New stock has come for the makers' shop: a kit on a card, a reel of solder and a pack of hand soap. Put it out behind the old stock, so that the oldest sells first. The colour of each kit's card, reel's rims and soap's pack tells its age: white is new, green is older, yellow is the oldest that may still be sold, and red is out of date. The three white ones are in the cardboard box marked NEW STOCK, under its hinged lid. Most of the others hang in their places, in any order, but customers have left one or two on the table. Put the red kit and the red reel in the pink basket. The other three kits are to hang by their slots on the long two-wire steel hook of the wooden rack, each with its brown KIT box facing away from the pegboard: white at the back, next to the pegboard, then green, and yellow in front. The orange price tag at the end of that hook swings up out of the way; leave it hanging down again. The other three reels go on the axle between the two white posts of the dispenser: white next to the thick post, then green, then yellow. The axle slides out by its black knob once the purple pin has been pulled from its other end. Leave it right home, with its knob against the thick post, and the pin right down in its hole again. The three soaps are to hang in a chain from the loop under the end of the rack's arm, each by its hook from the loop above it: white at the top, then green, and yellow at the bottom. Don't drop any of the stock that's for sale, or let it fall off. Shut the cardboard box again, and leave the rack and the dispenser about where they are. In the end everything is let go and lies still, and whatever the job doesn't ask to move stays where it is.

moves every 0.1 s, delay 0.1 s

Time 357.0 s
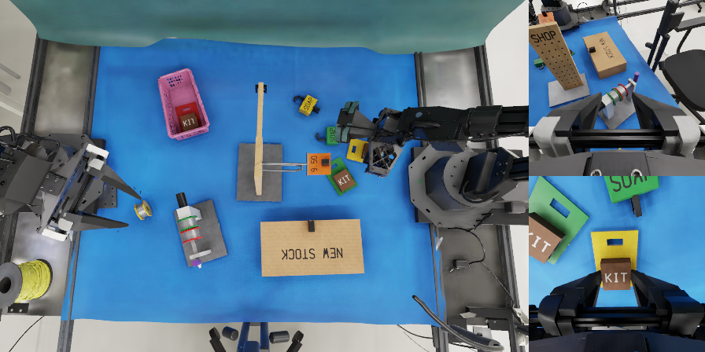C579 R566689298501600503529497596038 L443630257583544466462499407043

R501509499
R502509498
R500500500500500500490
R500500500
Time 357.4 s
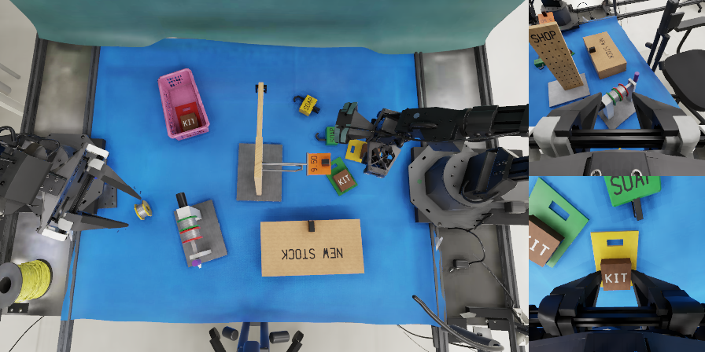C579 R565690298500600503529497596038 L443630257583544466462499407043

R501500500
hold
R501501499500500500514
R502501499500500499514
R502501499500500499511
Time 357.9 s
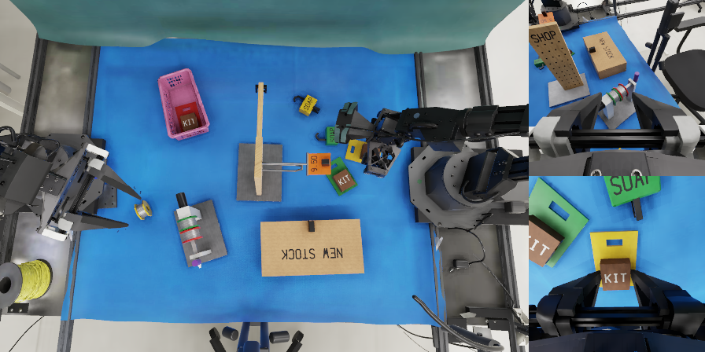C579 R565690299500600503529497596049 L443630257583544466462499407043

R502501499
R501501499
R501501498
hold
R502501498
R502501499
R501501499
R502501498
hold
R501501498
R502501498
R502501498
R502501499
R501501499
R502501498
R501501498
R501501498
R502501498
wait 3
R501501499
R502501499
